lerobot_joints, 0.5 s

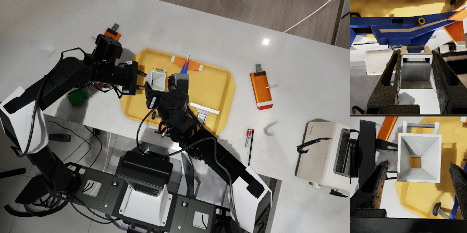R joints 59 107 -103 13 -24 31, 396 59 201, 61 54 -58, 23 -82 -52, 71. L joints -25 101 -105 43 -22 -124, 412 107 147, 22 -65 -73, 97 20 11, 32. Camera 275 -35 810, 8 3 -100, 29 -96 -1
{"right_j1.pos": 59.3, "right_j2.pos": 107.5, "right_j3.pos": -103.2, "right_j4.pos": 12.6, "right_j5.pos": -23.8, "right_j6.pos": 30.9, "right_grip.pos": 70, "left_j1.pos": -24.5, "left_j2.pos": 101.0, "left_j3.pos": -104.6, "left_j4.pos": 43.4, "left_j5.pos": -22.2, "left_j6.pos": -124.5, "left_grip.pos": 32}

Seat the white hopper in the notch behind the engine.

{"right_j1.pos": 58.1, "right_j2.pos": 109.4, "right_j3.pos": -104.7, "right_j4.pos": 10.7, "right_j5.pos": -22.1, "right_j6.pos": 29.6, "right_grip.pos": 69, "left_j1.pos": -24.5, "left_j2.pos": 101.0, "left_j3.pos": -104.5, "left_j4.pos": 43.3, "left_j5.pos": -22.2, "left_j6.pos": -124.5, "left_grip.pos": 0}
